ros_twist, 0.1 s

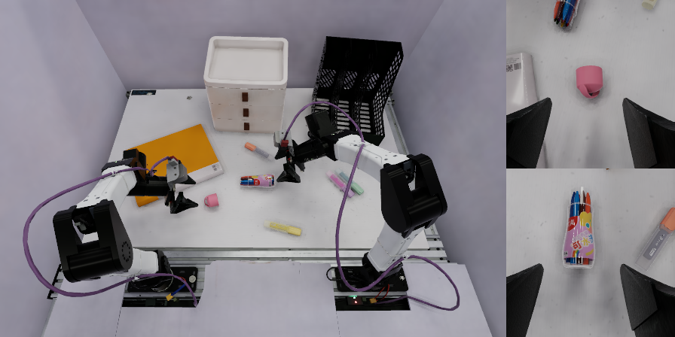R 326 -45 100, -2 86 -51, 100 3 1, 82. L 239 220 101, 18 -88 -43, -98 -21 1, 76. Camera -117 26 853, 51 1 -86, 0 -100 -2

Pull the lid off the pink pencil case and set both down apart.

right_twist: {linear: {x: 0.000, y: 0.000, z: 0.000}, angular: {x: 0.00, y: 0.00, z: 0.00}}
right_gripper: {position: 0.082}
left_twist: {linear: {x: 0.000, y: 0.000, z: 0.000}, angular: {x: 0.00, y: 0.00, z: 0.00}}
left_gripper: {position: 0.076}
